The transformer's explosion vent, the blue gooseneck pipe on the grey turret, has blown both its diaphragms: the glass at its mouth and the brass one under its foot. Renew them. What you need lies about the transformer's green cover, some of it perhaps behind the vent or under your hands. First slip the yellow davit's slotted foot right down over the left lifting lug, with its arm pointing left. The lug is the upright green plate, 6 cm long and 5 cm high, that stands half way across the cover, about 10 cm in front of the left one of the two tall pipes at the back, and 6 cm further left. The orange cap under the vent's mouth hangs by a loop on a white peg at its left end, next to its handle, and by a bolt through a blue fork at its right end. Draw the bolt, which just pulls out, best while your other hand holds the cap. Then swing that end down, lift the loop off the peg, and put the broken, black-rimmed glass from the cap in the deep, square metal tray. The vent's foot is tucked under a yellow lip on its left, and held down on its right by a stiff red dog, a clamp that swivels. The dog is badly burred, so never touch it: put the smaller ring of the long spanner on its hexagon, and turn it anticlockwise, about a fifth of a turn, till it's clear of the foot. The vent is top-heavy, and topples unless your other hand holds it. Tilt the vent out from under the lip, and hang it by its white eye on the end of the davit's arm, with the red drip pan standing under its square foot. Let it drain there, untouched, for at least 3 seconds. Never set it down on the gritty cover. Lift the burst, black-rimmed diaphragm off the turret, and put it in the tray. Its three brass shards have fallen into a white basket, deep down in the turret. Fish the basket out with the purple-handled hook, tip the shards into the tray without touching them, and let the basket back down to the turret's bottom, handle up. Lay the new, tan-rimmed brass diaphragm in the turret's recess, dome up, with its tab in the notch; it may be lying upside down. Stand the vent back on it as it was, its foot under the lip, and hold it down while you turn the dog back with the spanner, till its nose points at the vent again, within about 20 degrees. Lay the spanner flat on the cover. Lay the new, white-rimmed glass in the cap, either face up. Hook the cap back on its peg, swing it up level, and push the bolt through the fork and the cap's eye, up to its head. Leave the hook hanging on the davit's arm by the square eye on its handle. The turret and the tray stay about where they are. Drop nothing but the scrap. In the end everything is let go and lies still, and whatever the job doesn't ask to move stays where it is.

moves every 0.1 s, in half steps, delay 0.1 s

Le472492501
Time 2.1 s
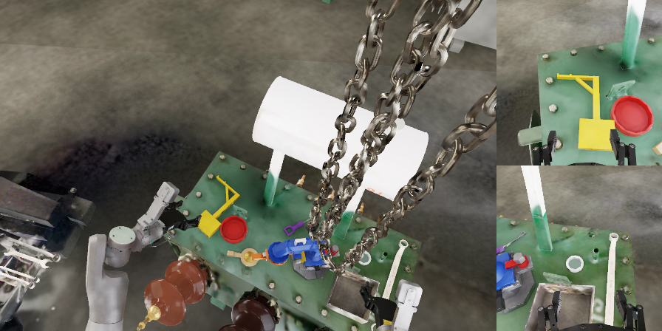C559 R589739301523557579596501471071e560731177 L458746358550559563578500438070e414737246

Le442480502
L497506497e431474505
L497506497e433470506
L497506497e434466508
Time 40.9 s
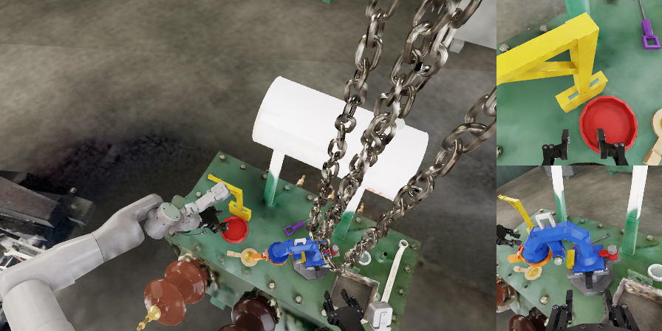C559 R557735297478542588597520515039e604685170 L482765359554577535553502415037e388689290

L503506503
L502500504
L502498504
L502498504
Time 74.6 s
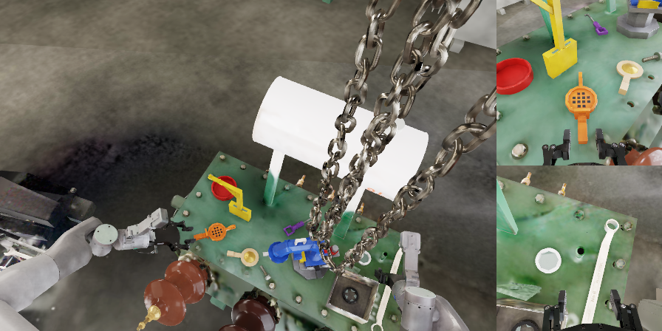C559 R604757315519584551597490480057e608674209 L458766346582551525529500404033e374682277

R518526501499522509500
R516524502499520509500
R510516498500512504500
R509512501499510503500
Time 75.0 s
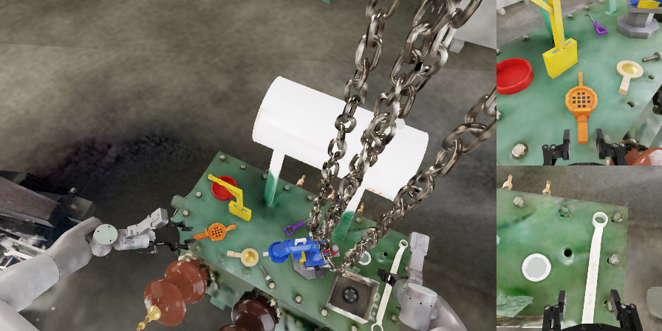C559 R608762316521585548594495467057e607676211 L458766346582551525529500404033e374682277

R510514498500512504500
R509514501500512504500
R508514499499510503500
R506512500500510504500
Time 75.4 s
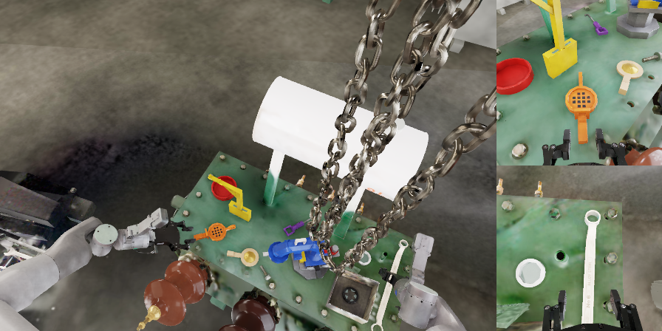C559 R609764316522586546592498460057e606678212 L458766346582551525529500404033e374682277

R507512497500510504500
R508510499499508503500
R504508498
R502504499
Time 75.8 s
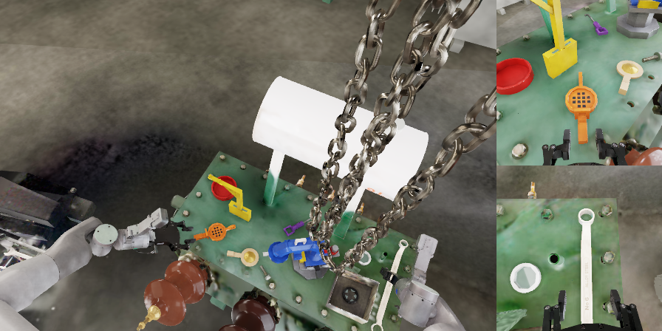C559 R610765316522587545589500455057e606679213 L458766346582551525529500404033e374682277

hold
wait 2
R503516501
R503526503
R502530499
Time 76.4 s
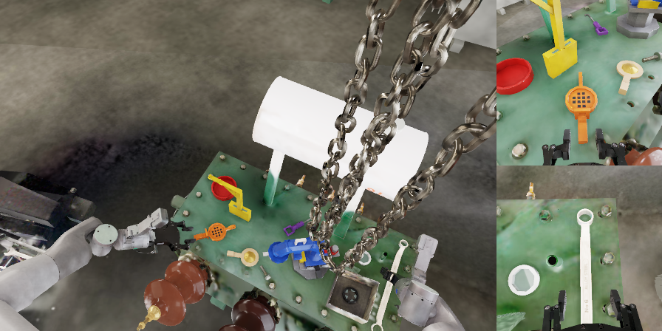C559 R611767316523587545589500454057e605679214 L458766346582551525529500404033e374682277

R501522497
R502518499
R503516501
R501518502
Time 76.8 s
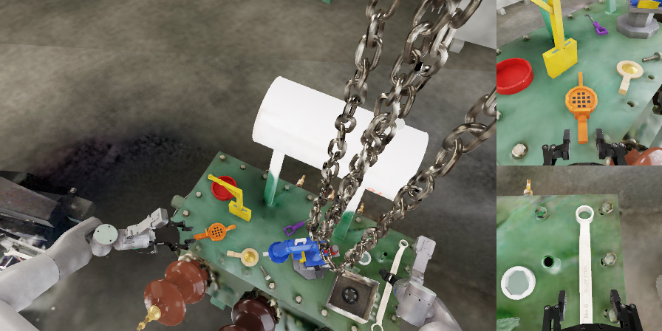C559 R612771317523587545589500454057e604681215 L458766346582551525529500404033e374682277

R501518502
R501518502
R502512499
R499508498
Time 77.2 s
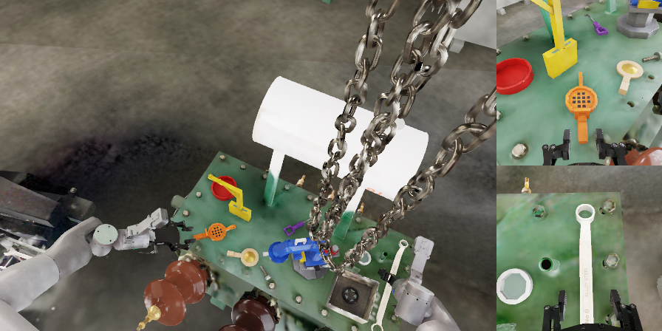C559 R612774317523587545589500454057e604682216 L458766346582551525529500404033e374682277

R500504500
hold
hold
hold
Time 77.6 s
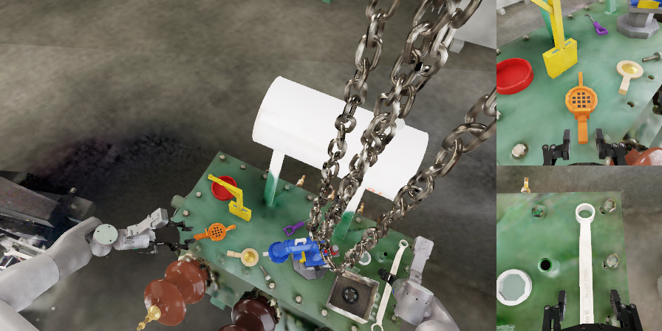C559 R612774317523587544589500454057e603682217 L458766346582551525529500404033e374682277

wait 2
R499500498500500500460
R499500498500500500460
R499500498500500500460
R502500499500502500473
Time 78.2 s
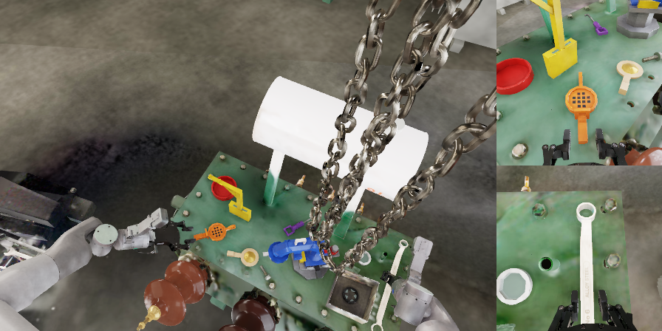C559 R612774317522587544589500455020e603682217 L458766346582551525529500404033e374682277

R502500499500502500487
hold
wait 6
R496466491500500500536
R490434480500500500536
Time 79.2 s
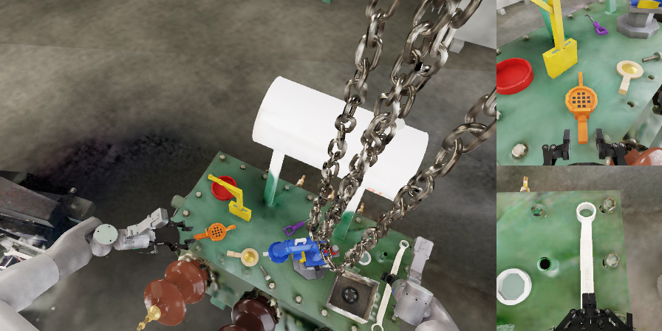C559 R612774316523587544589500454004e604682216 L458766346582551525529500404033e374682277

R495446489502498499528
R502478499502498499508
hold
hold
